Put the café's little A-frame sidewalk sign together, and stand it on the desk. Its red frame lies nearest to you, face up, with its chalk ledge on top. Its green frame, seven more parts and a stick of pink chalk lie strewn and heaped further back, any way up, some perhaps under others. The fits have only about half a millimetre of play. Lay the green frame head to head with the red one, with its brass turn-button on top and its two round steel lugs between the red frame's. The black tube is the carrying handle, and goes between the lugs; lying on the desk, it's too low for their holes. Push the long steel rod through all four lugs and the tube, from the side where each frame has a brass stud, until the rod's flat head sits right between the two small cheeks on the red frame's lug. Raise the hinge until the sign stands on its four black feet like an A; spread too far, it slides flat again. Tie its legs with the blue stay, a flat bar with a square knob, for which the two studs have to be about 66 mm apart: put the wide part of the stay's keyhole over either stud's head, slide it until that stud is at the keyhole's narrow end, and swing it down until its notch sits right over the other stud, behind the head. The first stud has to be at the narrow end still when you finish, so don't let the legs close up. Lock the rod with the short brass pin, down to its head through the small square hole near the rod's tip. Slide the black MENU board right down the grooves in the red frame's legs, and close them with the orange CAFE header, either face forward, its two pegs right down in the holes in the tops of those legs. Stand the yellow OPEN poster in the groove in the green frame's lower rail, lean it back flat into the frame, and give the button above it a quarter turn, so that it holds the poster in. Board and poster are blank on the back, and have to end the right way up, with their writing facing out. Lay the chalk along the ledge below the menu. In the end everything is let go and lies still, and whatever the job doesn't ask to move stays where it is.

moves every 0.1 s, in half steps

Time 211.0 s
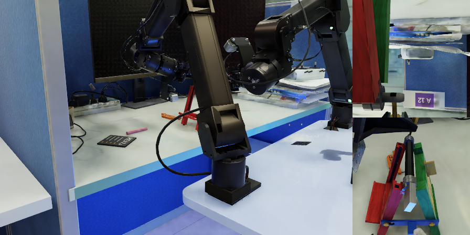C515 R534529446453534582587499550026 L519532484580535549448498585008

L497510499
L500508500
L500506500
L500506500
L500506500
L500504500
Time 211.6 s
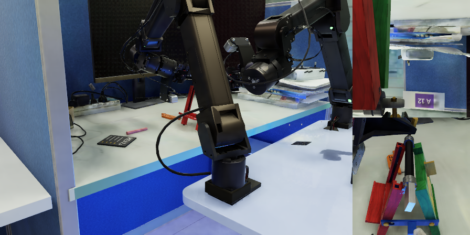C515 R534529446453534582587499550026 L519533483580535549448499585008

hold
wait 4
L500500500500500500514
L500500500500500500512
L500500500500500500509
hold
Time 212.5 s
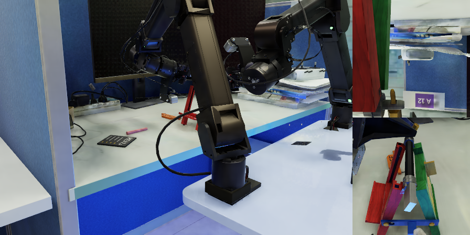C515 R534529446453534582587499550026 L519533483580535549448499585019

hold
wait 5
L484484491499500503500
L466468479498500505500
L454490457496506534511
L454524436492514561511
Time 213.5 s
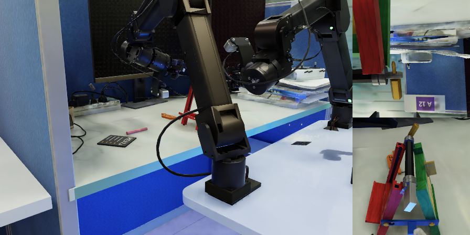C515 R534529446453534582587499550026 L512531479575545548449494586026

L453550421486522584520
L451554417487526595515
L443558415489526601521
L437558416487524602515
L431556421490524603521
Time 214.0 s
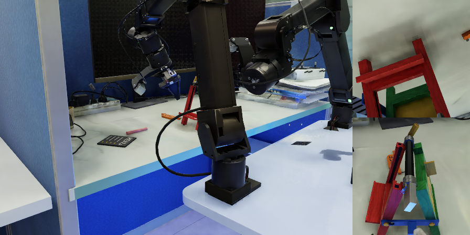C515 R534529446453534582587499550026 L500543458531590530479475595059

L427554423490524603515
L424550425490524605521
L421544429490522605515
L420538432491522607511
L420534432491522607505
